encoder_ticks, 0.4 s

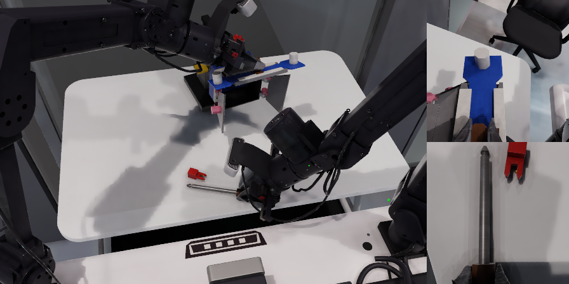R joints 48 86 17 16 -11 -17, 169 -69 12, 24 56 -80, 92 -39 0, 16. L joints -41 104 80 -15 38 9, 301 -107 221, 0 -87 -50, -93 -18 32, 15. Camera -271 78 698, 64 -12 -76, -19 -98 0
2597,3025,2242,2235,1926,1853,16,1584,3226,2962,1873,2475,2156,15

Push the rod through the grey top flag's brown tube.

2536,2893,2259,2077,1890,1803,4,1588,3240,2958,1890,2475,2155,0
